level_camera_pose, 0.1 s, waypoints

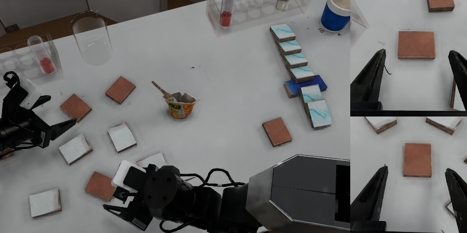R -104 689 186, -79 53 32, 37 0 93, 66. L -241 695 353, 55 54 64, 77 -1 -64, 75. Camera 741, 0 90 44, 100 0 0
R474672297421553532537500593066 L440674338555554564577499436075

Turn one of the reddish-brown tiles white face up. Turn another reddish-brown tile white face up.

R471677298421553532538500593060 L441677341555554564577498436075
